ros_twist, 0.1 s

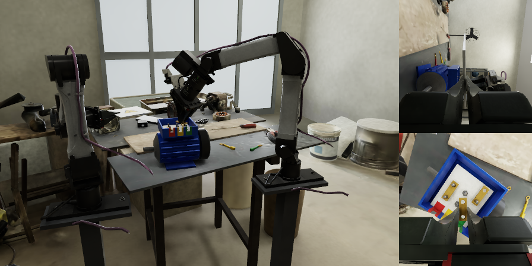R 258 -9 177, 53 37 -76, 58 -82 1, 15. L 352 221 188, 64 -77 -1, 2 1 100, 4. Camera -779 217 484, 91 -26 -32, -27 -96 0

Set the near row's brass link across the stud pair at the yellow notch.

right_twist: {linear: {x: 0.008, y: 0.008, z: -0.006}, angular: {x: 0.03, y: 0.06, z: -0.75}}
right_gripper: {position: 0.000}
left_twist: {linear: {x: 0.000, y: 0.000, z: 0.000}, angular: {x: 0.00, y: 0.00, z: 0.00}}
left_gripper: {position: 0.000}
